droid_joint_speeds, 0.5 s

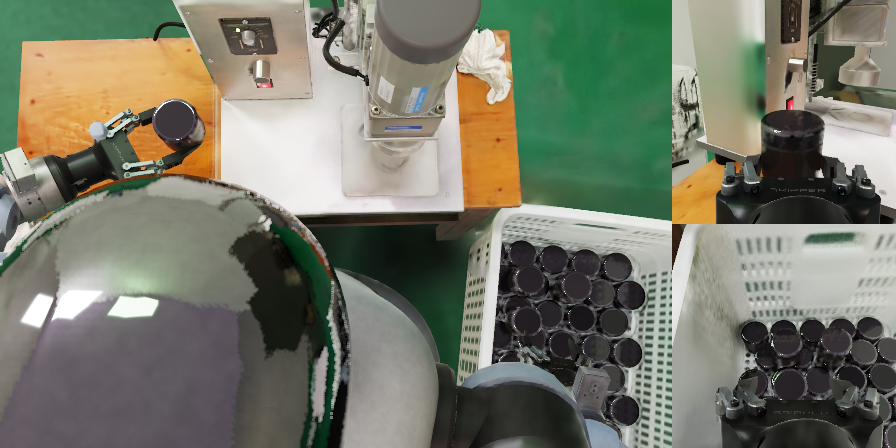R joints -115 63 42 90 26 -6 -12, 124 -437 264, 54 2 -84, 3 -100 0, 80. L joints 108 -59 -52 -112 -26 -9 52, 295 219 559, 63 -72 -28, -75 -66 0, 62. Camera 63 -55 1461, 15 3 -99, 20 -98 0

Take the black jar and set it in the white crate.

[-0.35, 0.01, 0.24, 0.44, 0.07, -0.10, -0.02, 0.22, 0.09, -0.10, 0.20, -0.19, 0.25, -0.03, -0.09, 0.57]
